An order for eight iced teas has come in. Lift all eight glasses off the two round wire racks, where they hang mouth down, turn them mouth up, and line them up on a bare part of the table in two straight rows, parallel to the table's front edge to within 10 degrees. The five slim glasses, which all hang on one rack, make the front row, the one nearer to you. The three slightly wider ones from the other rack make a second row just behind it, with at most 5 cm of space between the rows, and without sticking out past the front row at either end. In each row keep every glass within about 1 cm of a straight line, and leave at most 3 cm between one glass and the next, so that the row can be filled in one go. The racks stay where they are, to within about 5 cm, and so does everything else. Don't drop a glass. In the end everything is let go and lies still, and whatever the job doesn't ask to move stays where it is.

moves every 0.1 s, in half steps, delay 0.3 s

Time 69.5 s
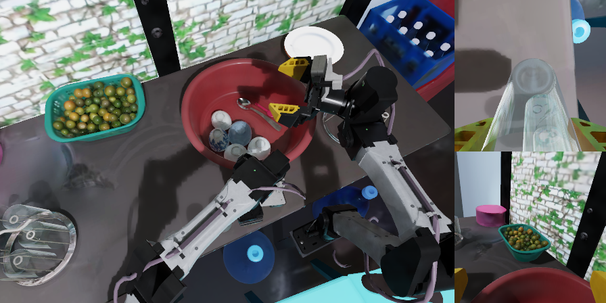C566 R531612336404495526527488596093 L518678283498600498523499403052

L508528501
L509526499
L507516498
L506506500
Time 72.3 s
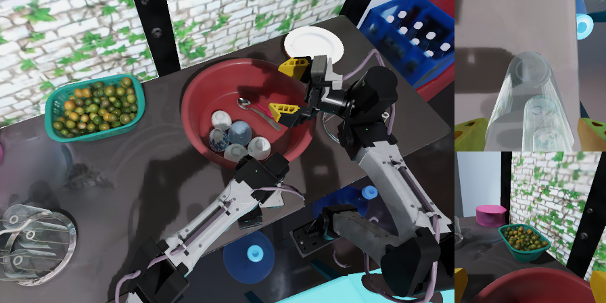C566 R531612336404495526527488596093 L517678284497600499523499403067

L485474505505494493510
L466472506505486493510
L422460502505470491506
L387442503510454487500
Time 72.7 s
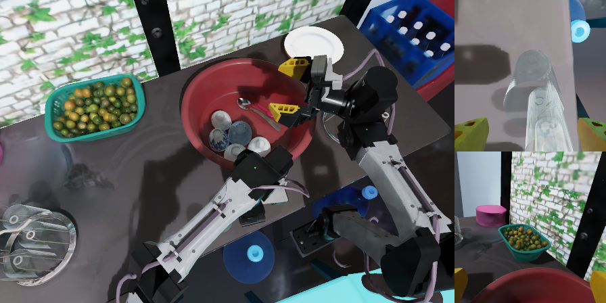C566 R531612336404495526527488596093 L518672284498600501524501403072

L347426502514438482500
L330422496516428481500
L322430484515424482500
L324440478515424482500
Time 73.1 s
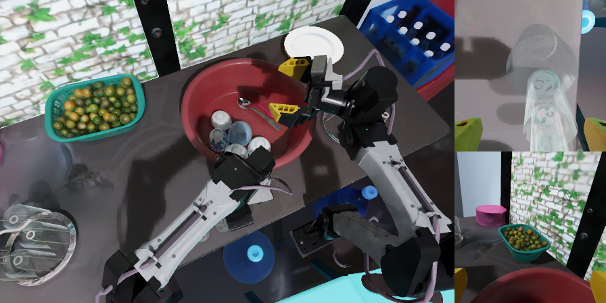C566 R531612336404495526527488596093 L502669283500600503541502409077

L325450470515424484500
L326454467517424485500
L331458460516426487500
L333460454518428488500
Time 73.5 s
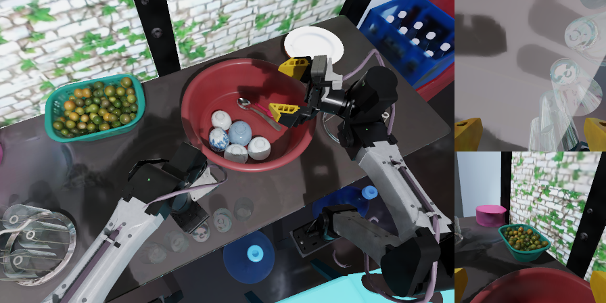C566 R531612336404495526527488596093 L471659280503599512575505434077

L338464448519430490500
L340466442518432492500
L346470438517434494500
L349474435517438494500
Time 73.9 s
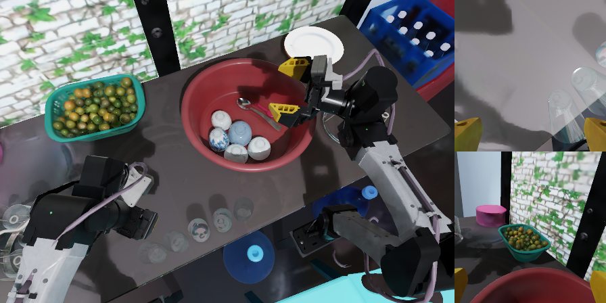C566 R531612336404495526526488596093 L441653273500598522596506473077

L357478431518440498500
L362476431519444501500
L364478436521446502500
L362480440518446503500
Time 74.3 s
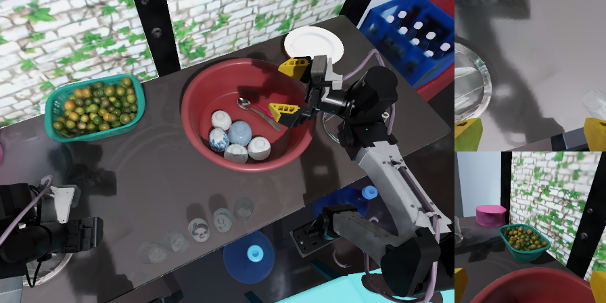C566 R531612336404495526526488596093 L412649262490595528598506518077

L386484451516454502500
L404486460516462504500
L439498476512476502500
L463514485508486501500
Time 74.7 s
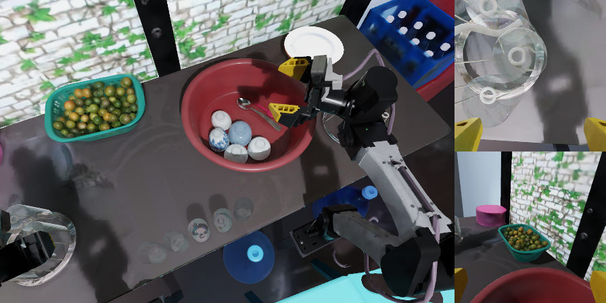C566 R531612336404495526526488596093 L389649250478593529585504552077

L486528497504496495500
L499538497501498492500
L502524501502500494500
L499510502
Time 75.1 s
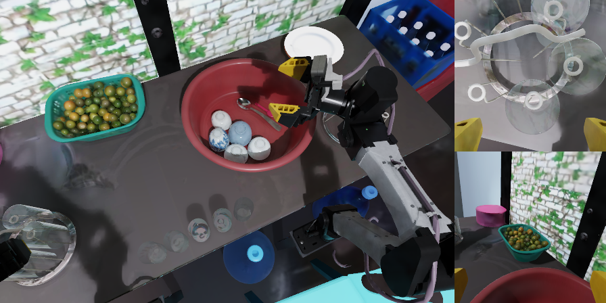C566 R531612336404495526526488596093 L381651247473592529579504561077

hold
hold
hold
L500512500501498496500
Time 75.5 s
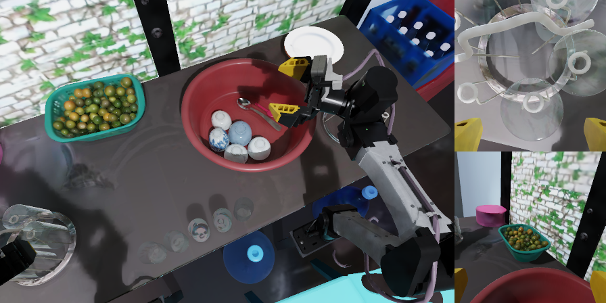C566 R531612336404495526526488596093 L382653247474592528579503561077

L501526498500496496500
L501546496497496492500
L504558495495496492500
L504554495495498492500
L505544498494498493500
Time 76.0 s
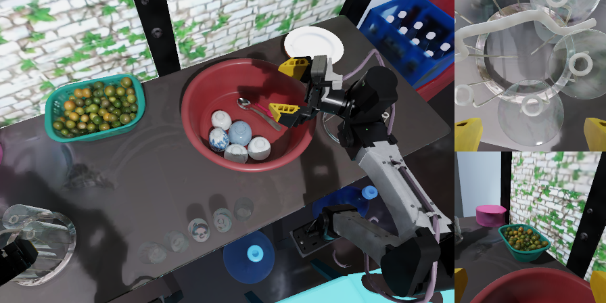C566 R531612336404495526526488596093 L382657247475593528579502562077

L501524498
L498512495
L496506494
L497504497
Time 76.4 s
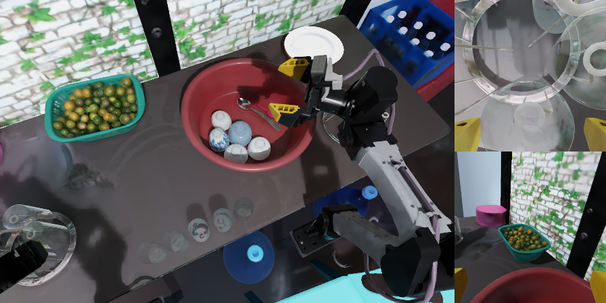C566 R531612336404495526526488596093 L382665247479594526578500563077

L499504497
L497502497
L497502497
L497502497
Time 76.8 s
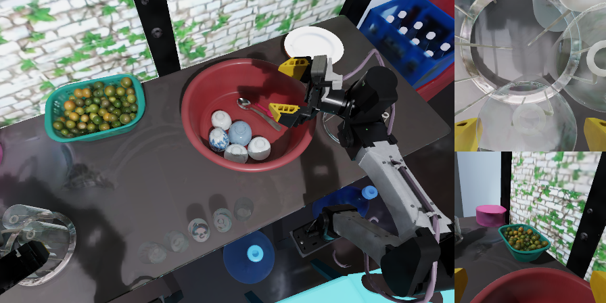C566 R531612336404495526526488596093 L382665246479594526578500563077

hold
R486514492496494500500 L499502497500498500475
R472526485492488499500 L499502497500500500475
R438548465486474499500 L496492499501500503487
R414568451480464496500 L496482500501500503495
R391584427477454493500 L492458499501498503495
R379586410478448491500 L486432497501498503495
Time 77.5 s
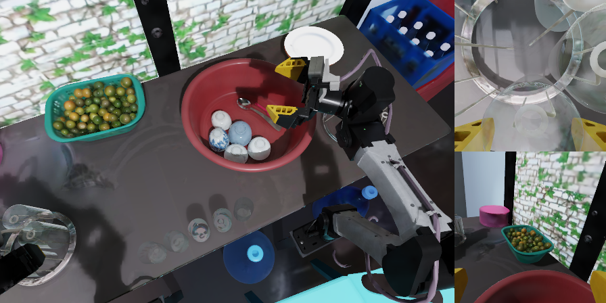C566 R526612334402495520520487597093 L382665246479594525578501563058

R375578397482446491500 L477388499504498506505
R375574396484446492500 L468354505508498512500
R391568404487452490500 L475342509509500514500
R403562413487458490500 L482348512510502513500
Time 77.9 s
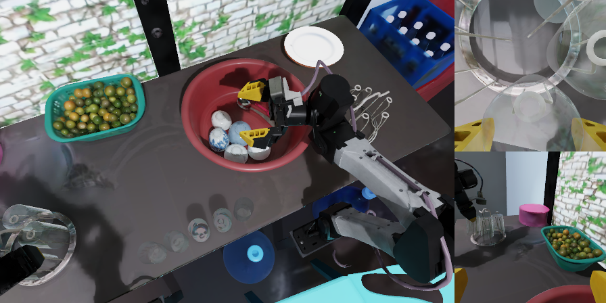C566 R506622318401498487487495599093 L383660245483596522577499564058

R432538437492472493500 L508370529523498513500
R453520456495480496500 L532390545537492515500
R476504480498492499500 L580424570559484497500
R488500493 L618438593579480486500
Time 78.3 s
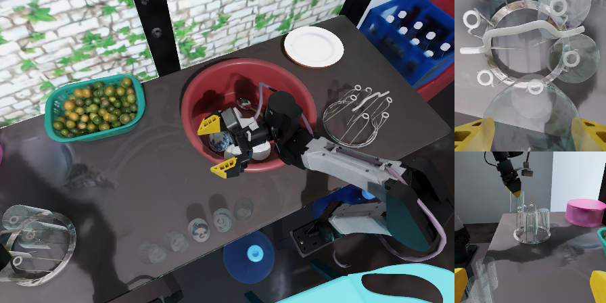C566 R489633302408501461461503592093 L380638246479595525576500565058

R494498498 L652450606591480465500
R496498500 L671462607593484442500
R496498500 L681468603587494420500
R496498500 L691470594580502405500
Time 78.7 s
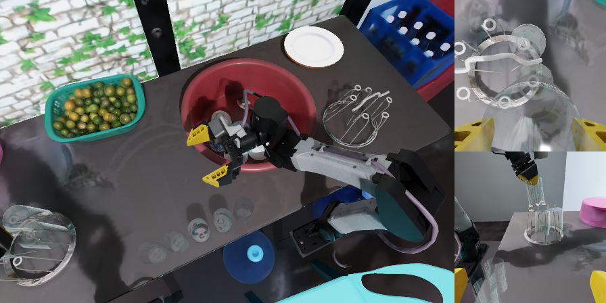C566 R486634300410501457457503590093 L392631258475583551572481567058

R496498500 L698474582566516391500
L701476568553526381500
L702488555529538376500
L702496544513550374500
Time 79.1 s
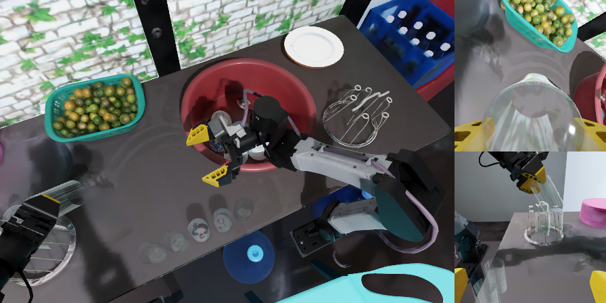C566 R486633300410501457457503590093 L418630277500555583558432545058

L685502527497554387500
L668508516483556401500
L642508510477546427500
L624502512478534446500
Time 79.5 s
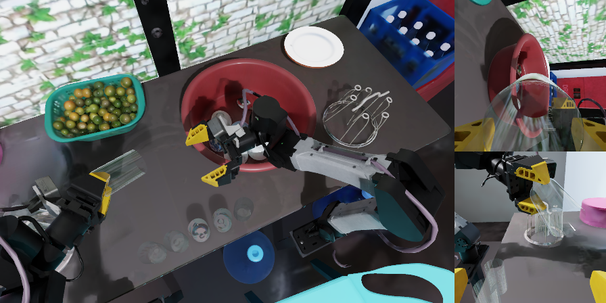C566 R486633300410501457457504590093 L447630289543525587519404518058

L600484513487520467500
L579472518495510481500
R503494499501500503500 L545476516497500490500
R507488498503502503500 L525476514502496494500
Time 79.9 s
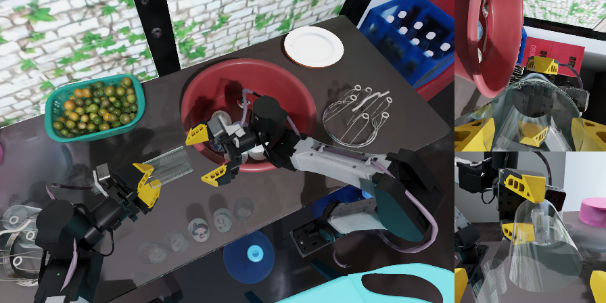C566 R486633300410501457457504590093 L469633293567516573494404526058

R507488498 L510464508508496497500
R507490498 L509460505510500497500
R507490498 L508460501510502497500
R507490498 L509460499510502497500
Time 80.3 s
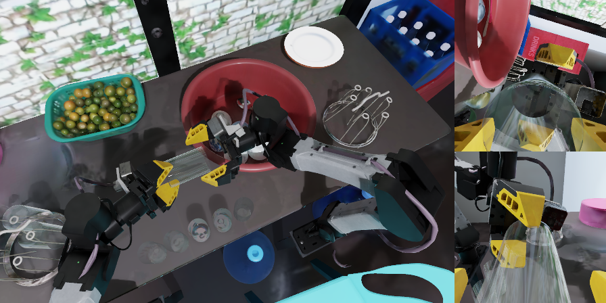C566 R486633300409501458458503591093 L474636295567518572491405531058

R507490498 L509458499511502498500
R507490498 L509458499511502498500
R505490498 L507458498511502498500
R505492498 L504462500510502497500
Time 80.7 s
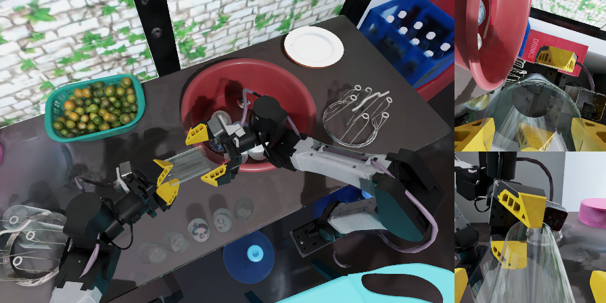C566 R486633300409501458458503591093 L474637295566518573491406532058

R504498500 L503470499507502498500
L503482497
L501490496
R500504500 L501496496
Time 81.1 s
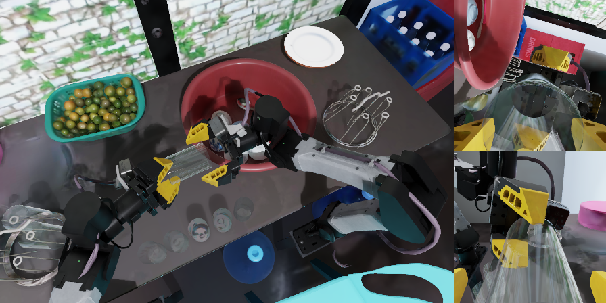C566 R486631300409500458458501591093 L474633296567515573491405529058

R500504500 L499498497
L501500498
hold
hold
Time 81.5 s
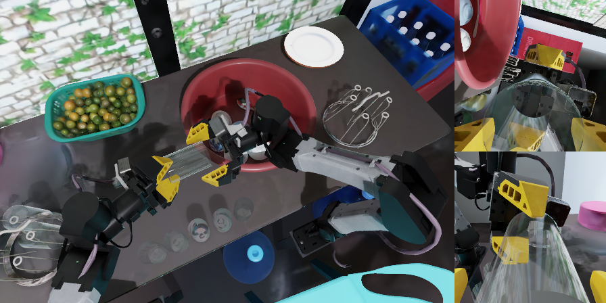C566 R486631300409500458458502591093 L475632295567514573491404528058

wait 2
R500504500500500500460
R500504500500500500460
R500504500500500500480
R501504496500498500492
R501504496500498500492
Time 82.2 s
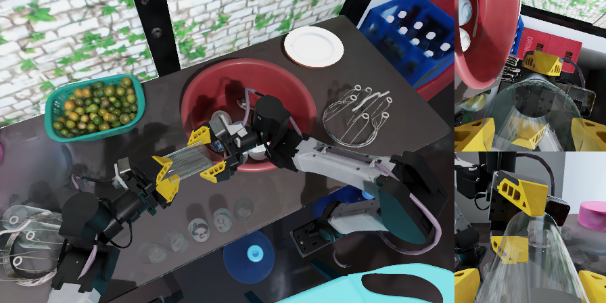C566 R486631300409500459459502591062 L475631295567514572491404528058

R501504498500498500492
R501504498 L497500501500500500527
R501504498 L497500501500498500527
L499504502500500500516
R500496500 L499512502
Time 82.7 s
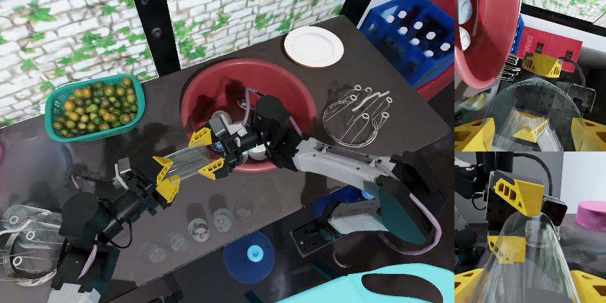C566 R486632300409500459459502591062 L475631295567514572490404527068

R500496500 L499514502
L499514502
L481514493
L464514482497498501500
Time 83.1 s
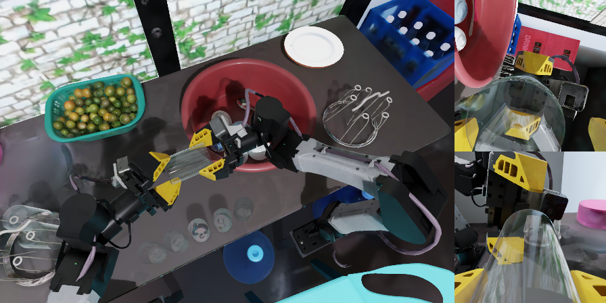C566 R486632300409501459459502591062 L475630295568513573490404526084

R496496499501502498490 L434510472499492508500
R494492498502506494490 L414508462500488515500
R486500503503516482490 L392508469504478538500
R479492505509522476490 L384508474505470558500
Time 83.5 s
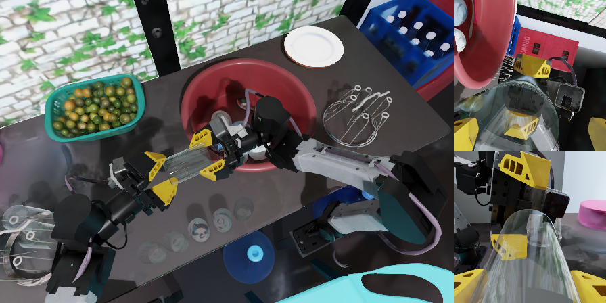C566 R486632300409501458458502591062 L470629293566514574489404527084

R471496508525526463490 L360504480501468584500
R465506512539526451490 L335500483499466603500
R470518512556516440490 L318506476489476616494
R474530518566506431490 L310520469475486619494
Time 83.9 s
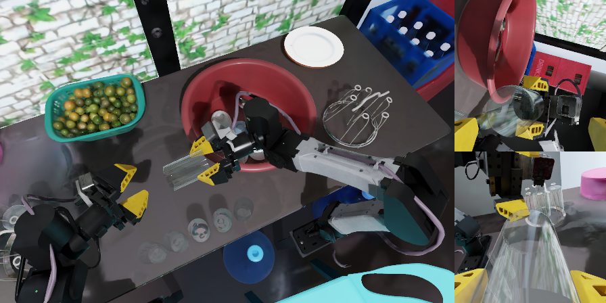C566 R485641298410521463467521592062 L451633287549533581503407537084

R484548519573490423490 L311532456459500615500
R495556519578476417490 L311538446446512610500
R506556517580458415490 L317544435434528599500
R512554520578444417490 L321550426423538588500
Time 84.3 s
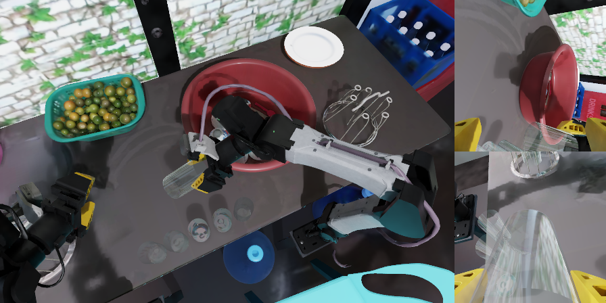C566 R483648295430566471476516596062 L423635281513563577539425554079

R513564522567442427490 L342550426424546569500
R512578524556444438490 L364546425427548551500
R514594525538460457490 L403546441442542533500
R515602521525474469490 L431548456455536521500
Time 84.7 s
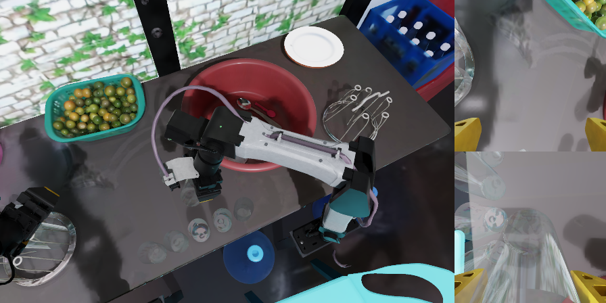C566 R485660293480597485455504589062 L396642271491587548567470568079

R519582516516486481490 L465552469469524509500
R522564509508492484490 L483554478478516502500
R514532503506496490490 L492538486487508501500
R507510505506498496490 L498532489490506498500
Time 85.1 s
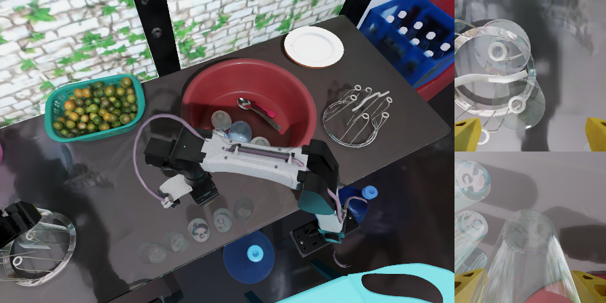C566 R486675295498600497442501581062 L384649265487595528580494559079

R505504504506498496490 L500524489493504497500
R507504503504498495490 L502524490493504497500
R508504501504498495490 L502524490493502497500
R508504501502498494490 L502524490491502496500
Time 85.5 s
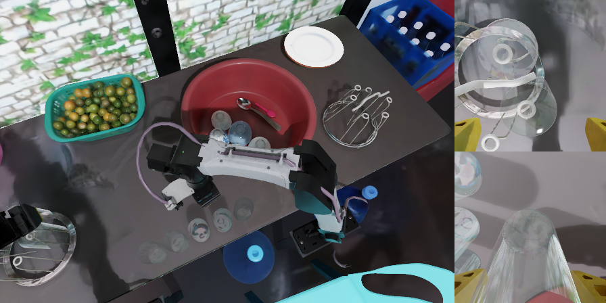C566 R486678296499600499441501581062 L383650265486595527582496557079

R508504501502498494490 L502524488491502496500
R508504501502498494490 L502524488491502495500
R508504501 L502522490493502495500
R504504500 L500516494495502496500
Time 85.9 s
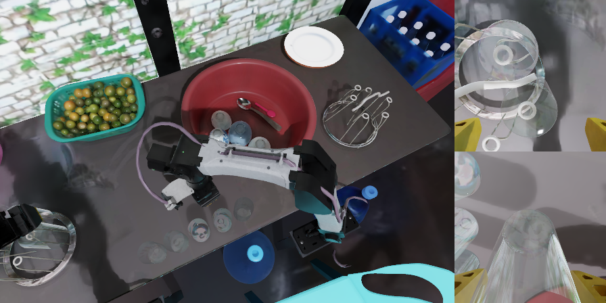C566 R486678296499600499441501581062 L383650265485595527582497556079

R504504500 L500510496
R503502497 L500504496
R503500499 L500502496
hold
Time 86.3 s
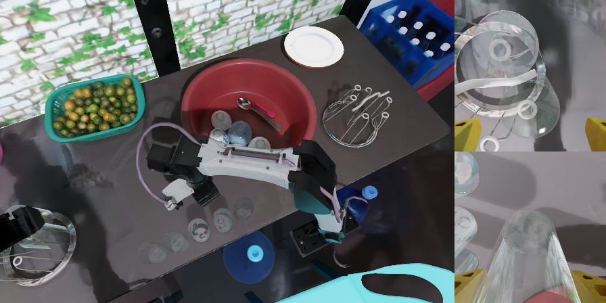C566 R486679296501600500440501580062 L384653264487596525583497555079

hold
hold
hold
hold
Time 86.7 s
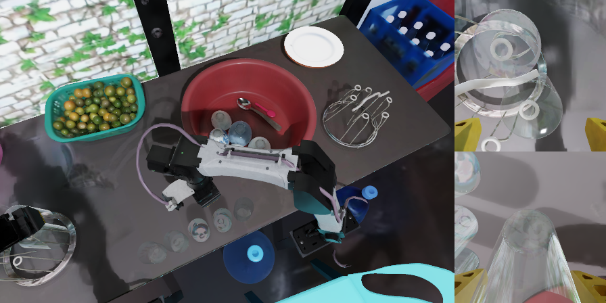C566 R487679296501600500440501580062 L383653263488596524583497555079

R500508500 L501510498500498500500
R501516498 L501520496500496500500
R503530499 L501540498498496499500
R503540499 L499552502496496499500
R501536498 L503548503
R501530496 L502538505499496497500
R499518497 L500522506
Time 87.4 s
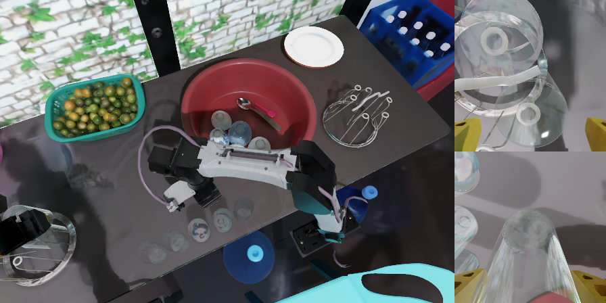C566 R487682296502600499440501580062 L384660262490597521583496556079

R499512497 L497508507
R498508499 L496500509
R498506499 L496498509
R498506499 L496498509
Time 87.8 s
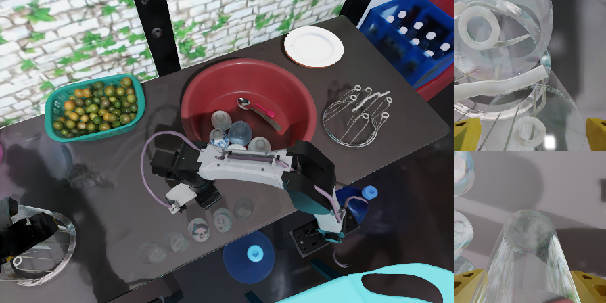C566 R488685296502600499440502580062 L385665262492598519583496556079

R498506499 L496498509
R500506500 L499500508
R500506500 L500500506
R500506500
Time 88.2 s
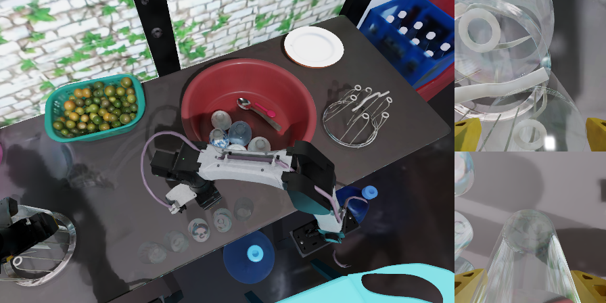C566 R487686296502600500440501580062 L384665262491598520582496557079

R503506499
R503506499
R503506499
R503506499
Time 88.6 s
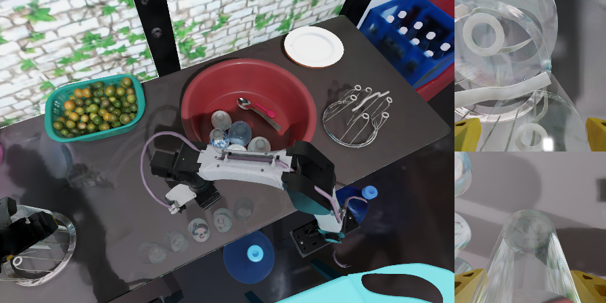C566 R487686296502600500440501580062 L384665262491598520581496558079

R503504499
R503504497
R503504499501500498515 L500498500500500500474
R503504499501500498515 L500498500500500500474
R503502499501500498510 L500498500500500500487
L500498500500500500494
L500500500500500500494
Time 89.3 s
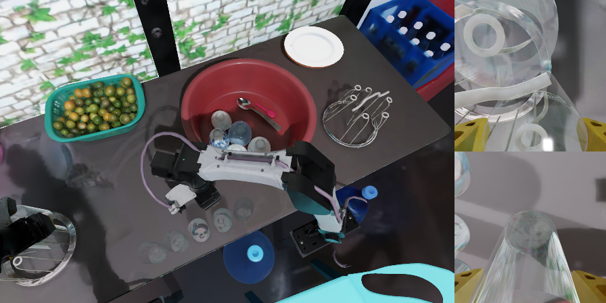C566 R488686296502600500440501580075 L384665262491598520581496558059

L500498500500500500494
R496490500 L499490502499500502504
R493484502501502503500 L497482503501500503500
R490454505502502505500 L499454502503500503500
R488424504502502507500 L500424500504500506500
R483410504503502510500 L498380499512500513500
R483410506502502511500 L496354499517500517500
R487434506503502510500 L501342492520498521500
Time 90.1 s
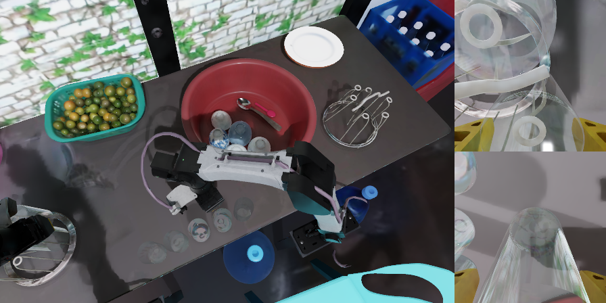C566 R488683295504600500440503580075 L385663261493598518581495558059

R488456504503502510500 L502338488525498523500
R493464506498510516519 L526370504537492516500
R496460509492518525519 L548400519548486508500
R489436511480534552510 L590426550570480485500
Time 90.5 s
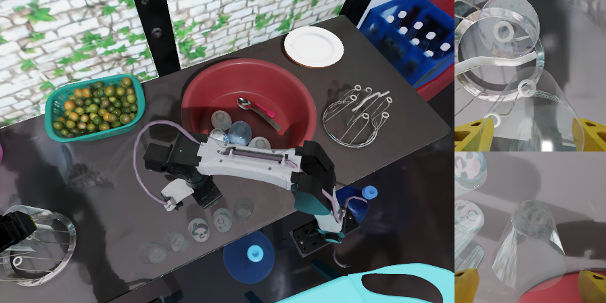C566 R487674296502600500440501580075 L386643261488597522581497558059

R487412512466548577500 L624444574587476465500
R487382510451554597500 L660462584590482434500
R489368500439552607500 L680466583590488413500
R497368490432536609500 L692468575578502393500
